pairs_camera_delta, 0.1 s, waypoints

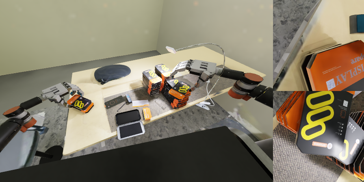R 330 -45 622, -1 67 74, 41 68 -60, 119, tips -101 -40 148, -149 -181 138, -121 -199 136, -91 -216 134. L -503 80 734, -1 66 75, 14 -74 65, 76, tips -102 47 144, -127 159 144, -95 169 143, -46 146 129. Base. Head -11 49. Camera 648, 0 -68 -74

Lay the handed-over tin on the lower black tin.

R: position x=+7 y=-2 z=+7 rotation rx=+0.4 ry=-0.6 rz=+0.5 grip=+1 thumb thumb_x=+0 thumb_y=+0 thumb_z=+0 index index_x=+1 index_y=+1 index_z=+0 middle middle_x=+0 middle_y=+1 middle_z=+0 ring ring_x=+0 ring_y=+0 ring_z=+0 | L: position x=+2 y=+8 z=+8 rotation rx=-0.1 ry=+0.0 rz=-0.1 grip=-6 thumb thumb_x=+0 thumb_y=+1 thumb_z=+0 index index_x=+0 index_y=+0 index_z=+0 middle middle_x=+0 middle_y=+1 middle_z=+0 ring ring_x=+0 ring_y=+0 ring_z=+0 | base forward=+0 left=+0 turn_left=+0.0 | head pan=+0.0 tilt=-0.2
